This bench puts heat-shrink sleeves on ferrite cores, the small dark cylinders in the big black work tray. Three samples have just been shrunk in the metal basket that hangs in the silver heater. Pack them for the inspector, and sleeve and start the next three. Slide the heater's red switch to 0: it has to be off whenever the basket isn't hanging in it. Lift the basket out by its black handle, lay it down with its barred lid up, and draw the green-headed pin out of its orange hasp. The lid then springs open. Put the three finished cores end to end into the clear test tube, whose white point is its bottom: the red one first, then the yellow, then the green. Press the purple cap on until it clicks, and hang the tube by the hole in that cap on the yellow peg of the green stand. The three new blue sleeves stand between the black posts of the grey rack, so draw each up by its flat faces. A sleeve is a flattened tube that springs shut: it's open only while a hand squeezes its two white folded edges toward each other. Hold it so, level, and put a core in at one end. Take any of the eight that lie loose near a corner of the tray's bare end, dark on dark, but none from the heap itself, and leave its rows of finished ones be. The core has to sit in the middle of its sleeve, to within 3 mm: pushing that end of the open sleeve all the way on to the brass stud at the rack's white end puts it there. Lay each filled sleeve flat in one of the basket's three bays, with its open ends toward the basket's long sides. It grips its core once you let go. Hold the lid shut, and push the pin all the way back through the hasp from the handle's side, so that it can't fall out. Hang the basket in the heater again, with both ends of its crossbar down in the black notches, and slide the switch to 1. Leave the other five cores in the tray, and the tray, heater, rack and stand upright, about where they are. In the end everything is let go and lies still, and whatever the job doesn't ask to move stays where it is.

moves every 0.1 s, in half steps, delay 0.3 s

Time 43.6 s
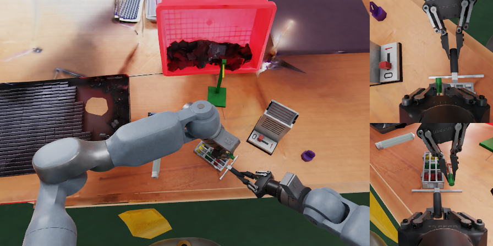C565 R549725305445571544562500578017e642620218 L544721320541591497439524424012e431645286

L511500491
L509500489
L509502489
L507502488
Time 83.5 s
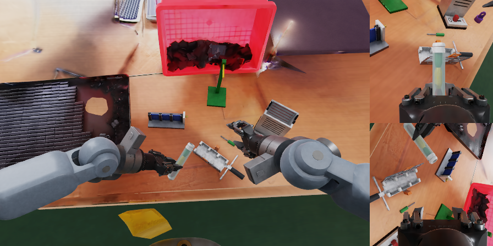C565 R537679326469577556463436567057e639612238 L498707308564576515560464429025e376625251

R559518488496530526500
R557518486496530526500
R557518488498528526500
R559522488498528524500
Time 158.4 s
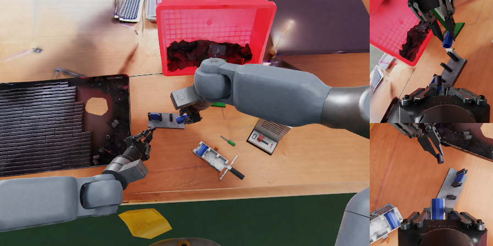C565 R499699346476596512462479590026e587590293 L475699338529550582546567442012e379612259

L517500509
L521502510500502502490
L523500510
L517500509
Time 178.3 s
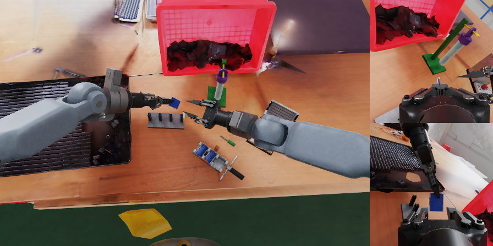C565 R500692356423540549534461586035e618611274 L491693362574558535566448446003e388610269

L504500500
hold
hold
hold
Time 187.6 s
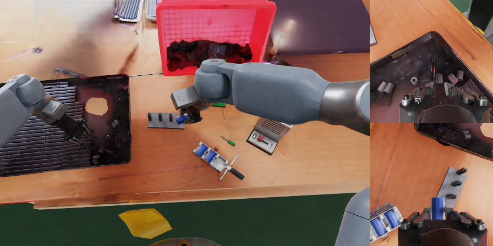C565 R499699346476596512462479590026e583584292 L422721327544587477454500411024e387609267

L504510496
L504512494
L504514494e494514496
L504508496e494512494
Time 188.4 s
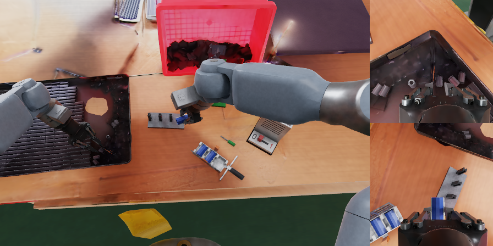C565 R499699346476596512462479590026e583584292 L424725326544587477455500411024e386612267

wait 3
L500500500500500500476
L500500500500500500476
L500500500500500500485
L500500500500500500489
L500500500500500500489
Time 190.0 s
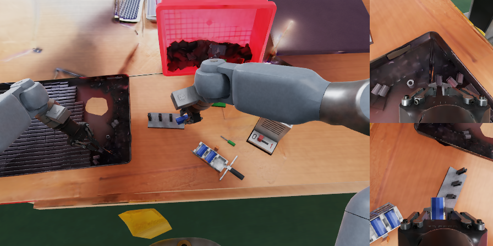C565 R499699346476596512462479590026e583584292 L424722326544587478457500410012e384610265

L574474504525480492490e455502428
L576476504525480490490e461512433
L576476504527478490490
L574478500527478492490
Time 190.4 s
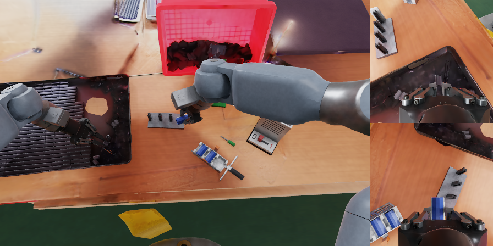C565 R499699346476596512462479590026e583584292 L432713330549587500472516405012e376604253

L576474502527478490490
L574474502525478490490
L572478499525478492490
L572480501525478492490
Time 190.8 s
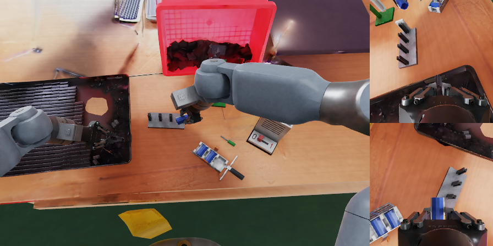C565 R499699346476596512462479590026e583584292 L447708333551581530493538408012e370607240

L574480500525480492490e497530492
L572480499525478492490e500536504
L572480499525478490490
L576482498523478490490
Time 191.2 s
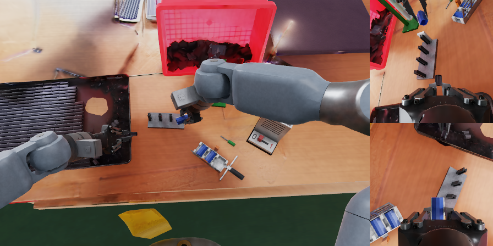C565 R499699346476596512462479590026e583584292 L459704336547570553511555417012e368610237

L574482500523478492490
L574486502519484493490
L568490503512490495490
L554492506510492497490
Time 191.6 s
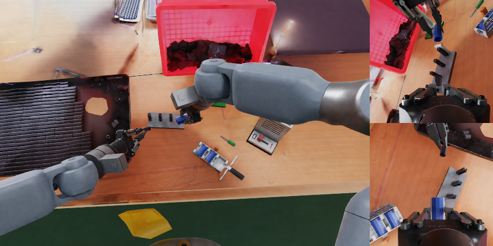C565 R499699346476596512462479590026e583584292 L469700338540557572527567431012e370617241

L538494505508494497490
L530500504
L526500506
L521498510
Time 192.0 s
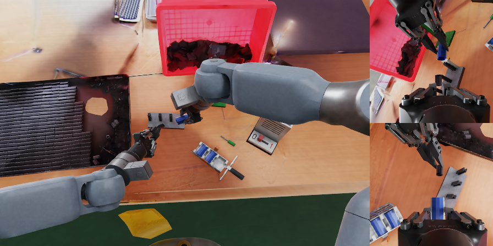C565 R499699346476596512462479590026e583584292 L481698340535548581535573441012e376624252

L517500507e518490529
L514500507e518486529
L514498507
L514498505
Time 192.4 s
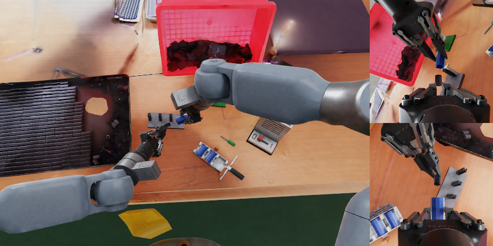C565 R499699346476596512462479590026e583584292 L485698341535548581536573441012e379626256

L514500505502498500490
L514498507e518486527
L510502503e516476525
L504496502
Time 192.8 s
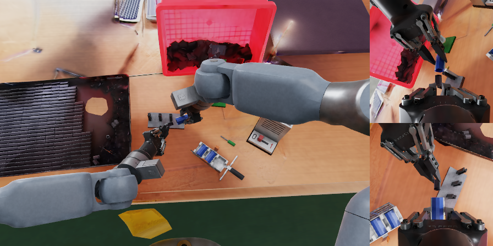C565 R499699346476596512462479590026e583584292 L488697342534547581536573442012e381624260

hold
hold
hold
hold
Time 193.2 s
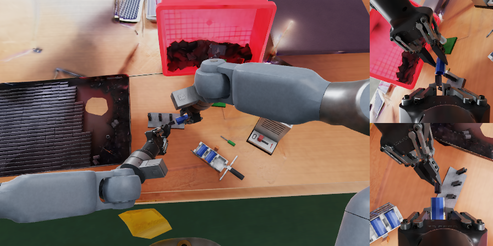C565 R499699346476596512462479590026e583584292 L488698342534547581536573443012e383623263

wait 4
L506502502500502498490
L512504505
L511504509
L510502507e517486519
L506500506e511484515
L504496504
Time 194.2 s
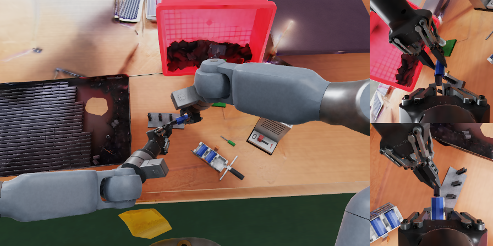C565 R499699346476596512462479590026e583584292 L490698343535547581536573442012e384622264

L502500502
L504502502
L504504504
L502506504e511486513
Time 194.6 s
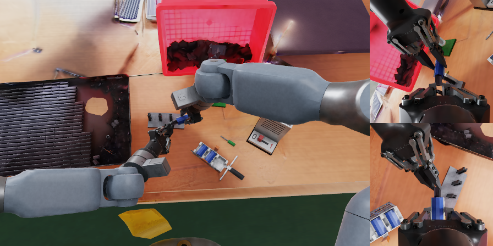C565 R500700346476596512462479590026e583584292 L491698343535547581536573442012e386621266

L498506502e511480515
L498504502
L500502502
L504502502500500504490
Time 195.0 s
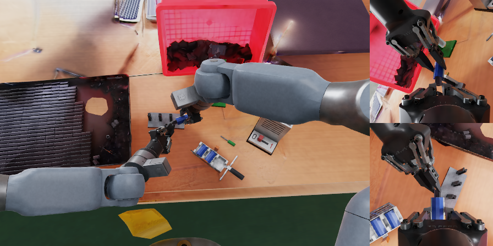C565 R499699346476596512462479590026e583584292 L492699344535546581536573442012e387620267

L504502502e517480519
L504500502495498508490e526468528
L506498502493496515490
L506498502495496516490
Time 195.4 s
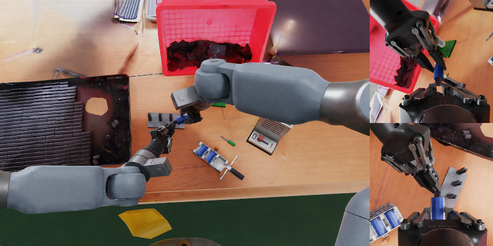C565 R499699346476596512462479590026e583584292 L492699344535547581536574442012e389618269

L506498502497498510490
Le521468518
Le517470513
hold
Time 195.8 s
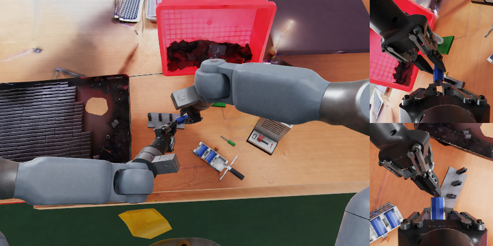C565 R499699346476596512462479590026e583584292 L493698344529552580531574441012e394613274

hold
hold
L500500500500500500514
L500500500500500500510
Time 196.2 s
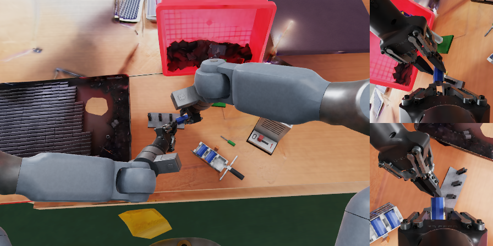C565 R499699346476596512462479590026e583584292 L494698344528553580530575440012e396610276

L500500500500500500508
hold
hold
hold
hold
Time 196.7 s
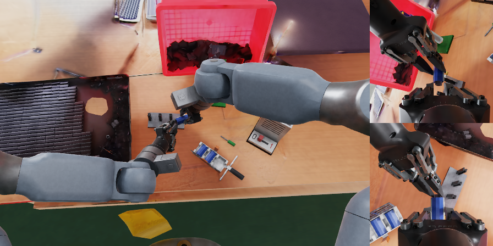C565 R499699346476596512462479590026e583584292 L493698344528553580530575440021e395609275

L479496484
L458492469
L440494469490506495500e448446448
L436496475483514491500e437430427
L450490496492508495500
R521512514502516500490 L465500509486510493500
R540526527504532500490 L475504516477518486500
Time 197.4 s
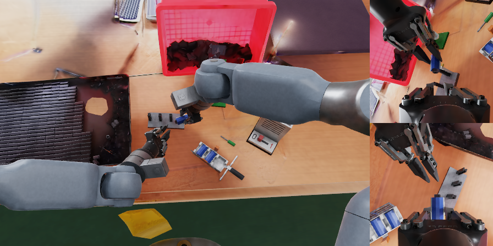C565 R499699346476596512462479590026e584584292 L484697339534557575529569434021e388603268

R552536530504538500490 L449496540477516486500
R550536526504538500490 L453500539475518486500
R546536528504536502490 L453500543475518486500
R544540525504536502490e508516501 L452502545477516484500
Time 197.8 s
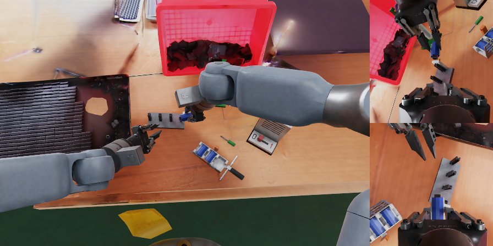C565 R504702351478596518476476594026e586586292 L480698339546563563527558423021e381596259

R529550516502524500490e487510509 L452504545477516486500e503516512
R515556511502512498490 L455506541475518486500
R502536504 L457502543475518484500
R502516498 L455506543475518486500
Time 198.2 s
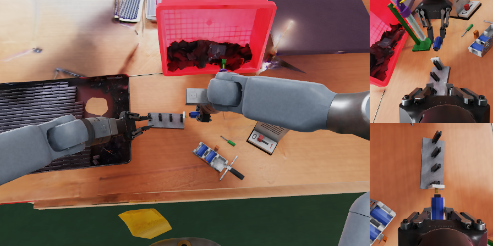C565 R514711357483595527502473596026e590591292 L472699345563567539518536408021e381595258

Re474470504 L457508541479516488500
Re468462504 L461506539483512491500
R506498506 L468506532486508493500
R504502502 L480504523492504495500
